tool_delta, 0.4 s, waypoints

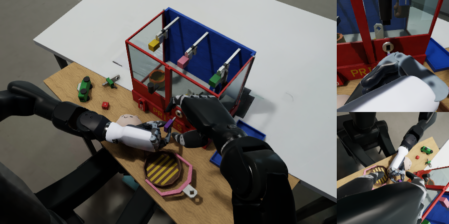R 8 512 300, -63 77 12, -23 -33 92, 45, tips -22 101 166, -25 164 181, -27 98 112, -47 103 114, -63 103 107. L -1 719 412, 71 38 59, 64 0 -77, 12, tips 47 115 157, 49 153 160, 42 111 102, 62 113 95, 78 117 89. Camera 821, 0 84 54, 100 0 0

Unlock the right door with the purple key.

R500500500500500500505t500501500i500500500 L508496506497499500488i500500500
